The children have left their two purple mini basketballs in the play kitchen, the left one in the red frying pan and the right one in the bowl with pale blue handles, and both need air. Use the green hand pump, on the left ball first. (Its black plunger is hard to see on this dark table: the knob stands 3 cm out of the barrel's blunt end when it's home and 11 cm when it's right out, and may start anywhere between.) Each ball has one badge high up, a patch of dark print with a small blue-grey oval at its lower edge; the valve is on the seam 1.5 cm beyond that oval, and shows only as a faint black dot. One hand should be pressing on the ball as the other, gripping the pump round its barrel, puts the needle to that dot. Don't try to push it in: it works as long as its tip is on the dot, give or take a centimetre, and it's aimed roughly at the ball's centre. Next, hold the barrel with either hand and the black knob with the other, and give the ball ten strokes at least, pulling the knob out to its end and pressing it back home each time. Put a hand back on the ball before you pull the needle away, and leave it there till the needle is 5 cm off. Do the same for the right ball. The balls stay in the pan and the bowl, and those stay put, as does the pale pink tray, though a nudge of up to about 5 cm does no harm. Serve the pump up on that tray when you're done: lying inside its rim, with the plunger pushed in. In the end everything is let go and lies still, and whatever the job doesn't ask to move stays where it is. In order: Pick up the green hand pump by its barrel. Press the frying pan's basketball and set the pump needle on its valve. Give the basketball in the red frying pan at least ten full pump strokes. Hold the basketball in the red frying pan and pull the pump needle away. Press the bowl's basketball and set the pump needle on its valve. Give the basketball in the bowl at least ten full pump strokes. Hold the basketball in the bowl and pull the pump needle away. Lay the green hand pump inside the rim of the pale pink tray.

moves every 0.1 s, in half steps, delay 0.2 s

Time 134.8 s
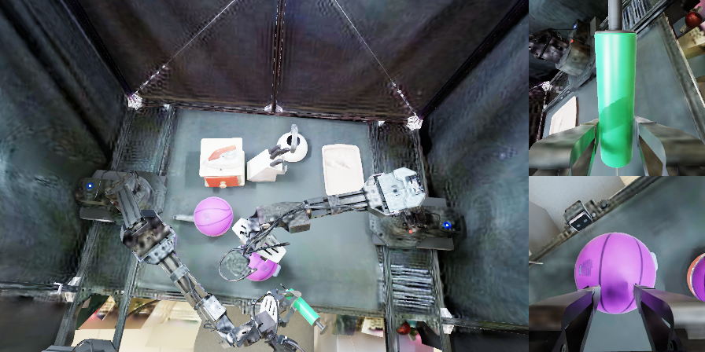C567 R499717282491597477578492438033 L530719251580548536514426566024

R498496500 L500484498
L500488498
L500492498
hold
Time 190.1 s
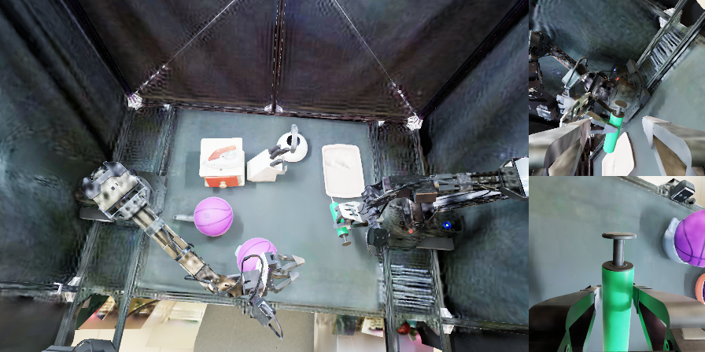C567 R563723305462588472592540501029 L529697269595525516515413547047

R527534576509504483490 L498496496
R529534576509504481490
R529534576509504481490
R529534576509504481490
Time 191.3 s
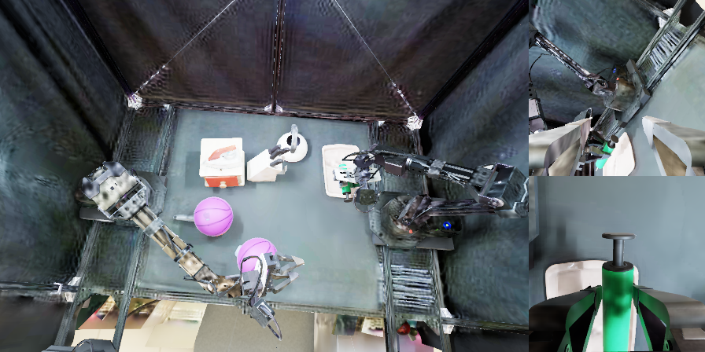C567 R576740345489599492599511501029 L528697269595525516516413546047

R514518553509500489490
R511518543507500489490
R511518537505500492490
R510518533505502492490
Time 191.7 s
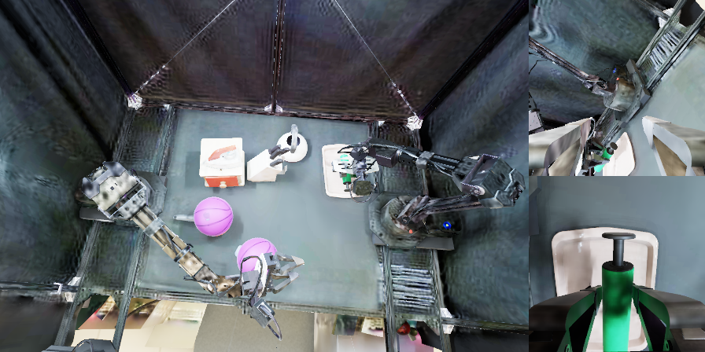C567 R579744354496600497600504500029 L528697269595525516516413546047

R510514529506502494490
R508510524504502494490
R505510518
R503512514
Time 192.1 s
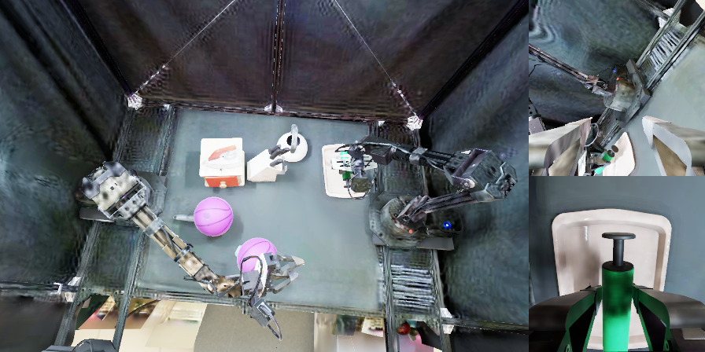C567 R581747359500600500600500500029 L528697269595525516516413546047

R503514514
R503514512
R505510510
R502504506
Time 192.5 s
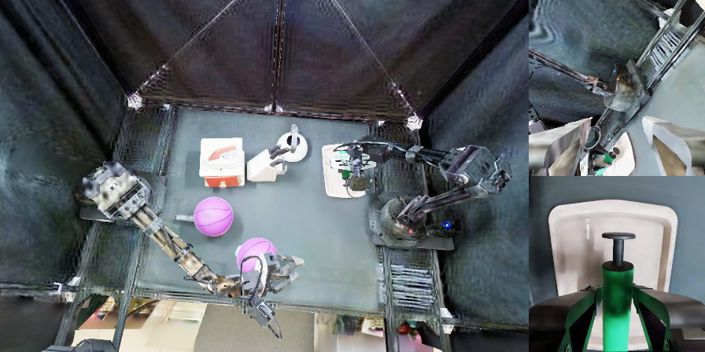C567 R581749361501600501600499499029 L528696269595525516516413546047

R504502504
R504500504
R504500502
hold
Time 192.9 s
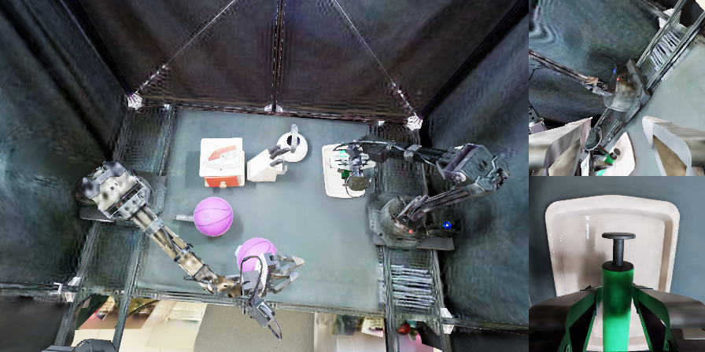C567 R581750361501600501600499499029 L528696269595525516515413546047

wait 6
R500504496
R501508490
R503510486
R507514482
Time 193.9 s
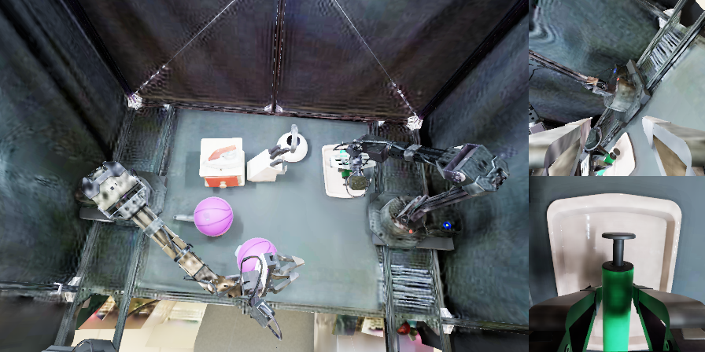C567 R581750362501600501600499499029 L528696269595525516515413546047

R507518480
R503518480
R503520482
R503522484
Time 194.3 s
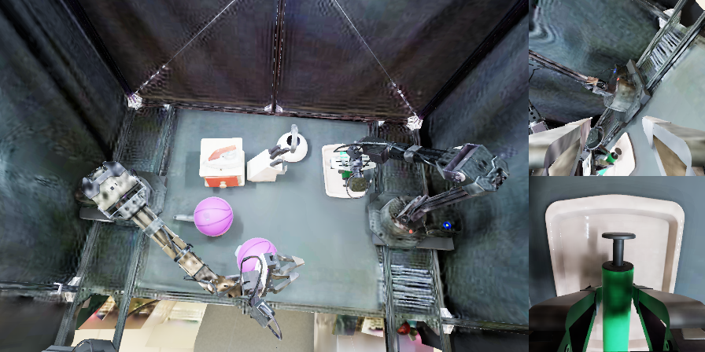C567 R581752361501600501600499499029 L528696269596525516515413546047

R503520488
R503520488
R503522488
R503520488
